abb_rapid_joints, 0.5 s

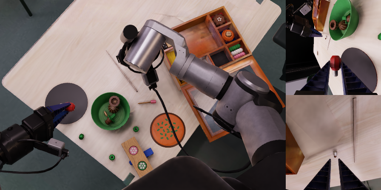R joints -47 -30 27 -72 -31 77 126, 517 -218 42, 26 -3 -96, 13 99 1, 19. L joints -41 28 -22 -50 106 64 -96, 462 42 79, 14 -88 -46, -29 41 -87, 26. Camera 136 -16 1105, 23 -14 -96, -54 -84 0
T_ROB_R: MoveAbsJ [-46.5,-29.6,27.2,-71.8,-30.7,76.5,126.2], vmax, fine, tool0;
T_ROB_R: g_MoveTo 19.3;
T_ROB_L: MoveAbsJ [-41.5,27.9,-22.1,-49.5,105.7,63.7,-95.9], vmax, fine, tool0;
T_ROB_L: g_MoveTo 25.9;

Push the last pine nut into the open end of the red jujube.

T_ROB_R: MoveAbsJ [-46.9,-28.2,28.2,-66.5,-30.6,71.8,123.1], vmax, fine, tool0;
T_ROB_R: g_MoveTo 18.0;
T_ROB_L: g_MoveTo 0.0;
